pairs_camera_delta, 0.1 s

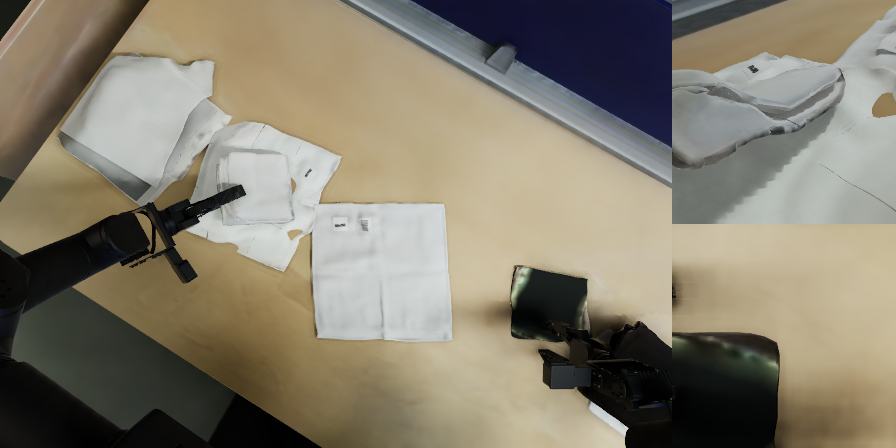R 460 248 975, -17 -5 98, 3 -100 -4, 49. L -216 -68 973, 75 -41 51, -50 15 85, 27. Camera 1015, 0 -12 -99

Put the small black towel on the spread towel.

R: position x=-1 y=-1 z=+2 rotation rx=+0.1 ry=+0.0 rz=+0.0 grip=+1 | L: position x=+0 y=+0 z=+0 rotation rx=+0.0 ry=+0.1 rz=+0.0 grip=-27
